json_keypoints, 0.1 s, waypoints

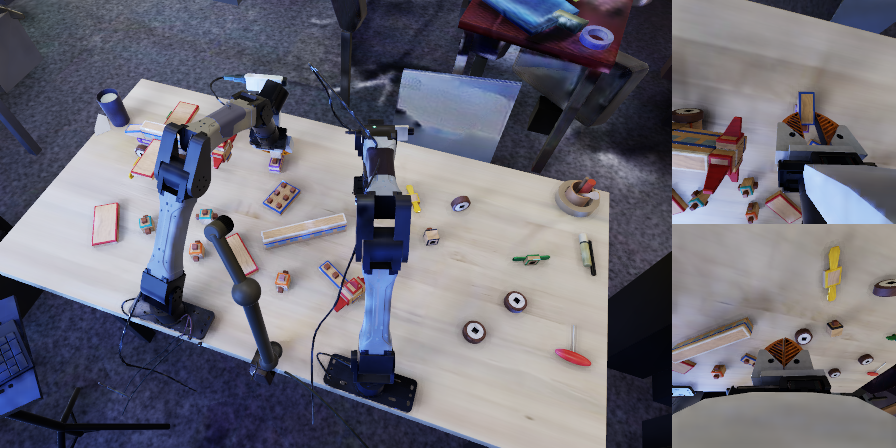R 381 -145 90, -2 -9 -100, 27 -96 8, 0. L 521 194 57, 34 5 -94, 17 -99 0, 31. Camera -246 -248 1037, 51 17 -85, 32 -95 0
{"right": {"points": [383.4, -134.3, 209.2, 377.8, -135.9, 88.9, 383.3, -155.1, 90.6]}, "left": {"points": [480.6, 187.8, 169.7, 525.2, 169.2, 57.0, 516.5, 219.3, 56.8]}}

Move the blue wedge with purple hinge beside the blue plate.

{"right": {"points": [383.0, -133.8, 209.3, 377.9, -135.8, 89.0, 383.3, -155.0, 90.8]}, "left": {"points": [482.3, 188.4, 180.3, 522.6, 184.4, 66.9, 519.2, 204.1, 66.8]}}
